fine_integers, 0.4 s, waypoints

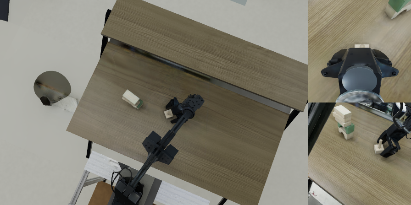R 332 -46 19, -37 43 -82, 76 65 0, 51. Camera 125 -51 1330, 17 7 -98, 36 -93 0
33161,-4646,1932,-10726,-23412,-3386,5100

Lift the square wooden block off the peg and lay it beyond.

33183,-4630,2073,-10759,-23491,-3351,2038
